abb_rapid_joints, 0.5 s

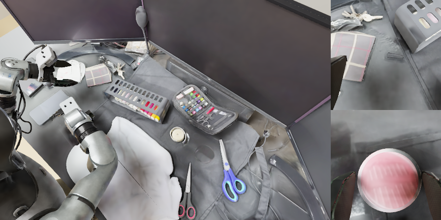R joints -91 9 65 27 66 63 -4, 208 178 53, 11 47 -87, 98 -19 2, 54. L joints -22 55 36 -26 -6 81 -67, 289 282 179, 74 -30 -60, -37 -93 1, 82. Camera 177 -276 781, 33 31 -89, 67 -74 -1
T_ROB_R: MoveAbsJ [-91.2,9.4,64.7,27.4,66.2,63.2,-4.1], vmax, fine, tool0;
T_ROB_R: g_MoveTo 53.7;
T_ROB_L: MoveAbsJ [-22.4,54.7,36.0,-25.6,-6.0,81.1,-66.8], vmax, fine, tool0;
T_ROB_L: g_MoveTo 81.8;

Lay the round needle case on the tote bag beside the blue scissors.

T_ROB_R: MoveAbsJ [-88.2,2.0,54.5,24.3,71.8,66.5,-16.9], vmax, fine, tool0;
T_ROB_R: g_MoveTo 48.4;
